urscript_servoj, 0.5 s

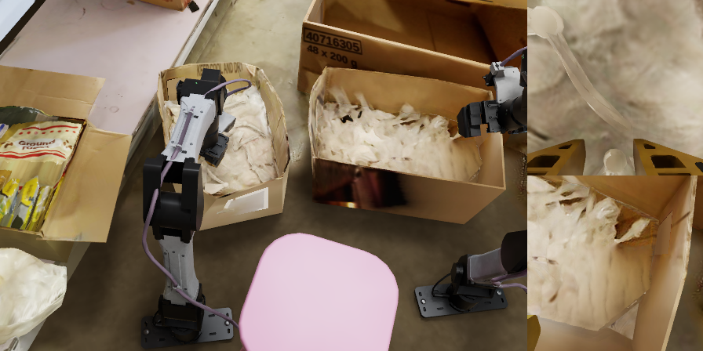R joints -13 76 97 -83 -5 -12, 270 -356 308, 48 -1 -88, 1 -100 2, 94. L joints -14 109 97 -76 -6 18, 361 240 136, 5 10 -99, -53 -84 -11, 27. Camera -310 177 1145, 51 -6 -86, -11 -99 0
servoj([-0.2331, 1.3195, 1.6901, -1.4555, -0.0897, -0.2108]) # right
rq_move(0) # right
servoj([-0.2403, 1.9070, 1.6987, -1.3330, -0.0987, 0.3226]) # left
rq_move(182) # left

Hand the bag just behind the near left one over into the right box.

servoj([-0.2368, 1.8992, 1.6617, -1.3229, -0.0950, 0.3218]) # left
rq_move(184) # left
